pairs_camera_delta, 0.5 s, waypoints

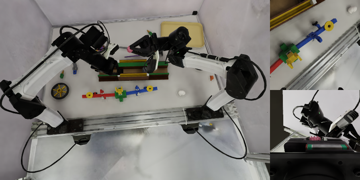R -12 -161 582, -92 22 -31, -30 11 95, 25. L -95 -84 686, 50 30 81, 78 25 -57, 55. Camera 885, -2 -36 -93

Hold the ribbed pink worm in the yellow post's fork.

R: position x=+1 y=+4 z=-8 rotation rx=+2.2 ry=-1.5 rz=-0.5 grip=-5 | L: position x=+2 y=-8 z=-16 rotation rx=+2.5 ry=+3.0 rz=-0.9 grip=-1
